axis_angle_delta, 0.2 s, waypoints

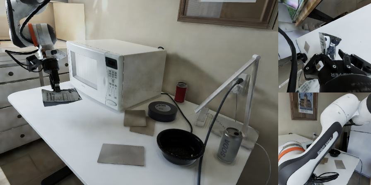R 419 317 105, -13 -60 -79, 21 76 -62, 60. Camera 58 -508 479, 71 59 -39, 66 -75 7

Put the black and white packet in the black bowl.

position: -0.4 0.1 0.6; rotation: 0.18 0.98 0.02 1.5; gripper: 2.0
